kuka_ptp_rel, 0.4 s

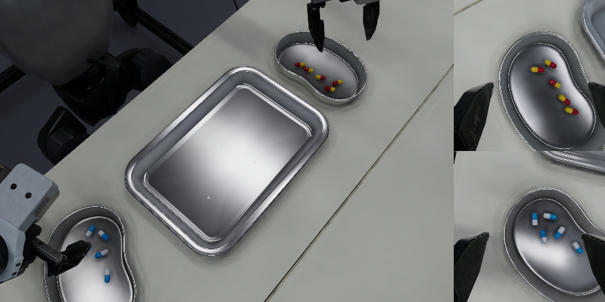R joints -56 -84 56 12 30 -10 83, 240 -219 83, -11 49 -86, 98 18 -2, 80. L joints -55 74 -35 24 -40 48 -52, 351 278 86, 49 -32 -81, -53 -85 1, 81. Camera 483 -172 549, -29 33 -90, 77 64 -1

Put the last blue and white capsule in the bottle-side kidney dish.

R: PTP_REL {A1 -0.10, A2 0.17, A3 -0.04, A4 0.40, A5 -0.05, A6 -0.27, A7 0.29}
R: GRIP(81.8)
L: GRIP(81.6)
